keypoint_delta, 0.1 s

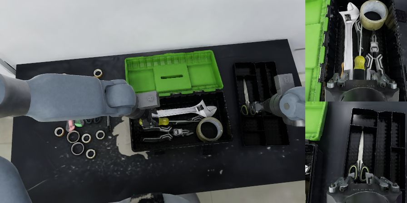R 391 942 277, -3 97 25, 99 0 12, 26. L 15 935 227, 36 93 3, 10 -1 -100, 40. Camera 1014, 0 95 30, 100 0 0

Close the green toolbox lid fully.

R500500500495500500504500501 L496471499504499488501498518
